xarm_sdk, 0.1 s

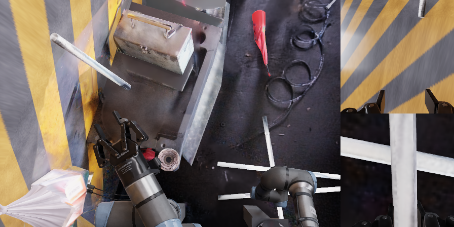R 233 -413 71, -1 1 -100, 14 -99 -1, 32. L 408 268 1718, 85 53 -3, -52 83 -20, 57. Camera 298 4 2526, 16 13 -98, 3 -99 -13
right.set_servo_cartesian([233.0, -412.8, 71.0, -179.5, 0.3, 8.3])
right.set_gripper_position(306)
left.set_servo_cartesian([408.4, 267.6, 1717.6, -97.5, 78.4, -65.5])
left.set_gripper_position(557)

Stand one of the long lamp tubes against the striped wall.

right.set_servo_cartesian([259.9, -404.3, 144.3, -175.3, 0.4, 9.8])
right.set_gripper_position(3)
left.set_servo_cartesian([408.5, 267.7, 1717.5, -97.5, 78.4, -65.5])
left.set_gripper_position(559)
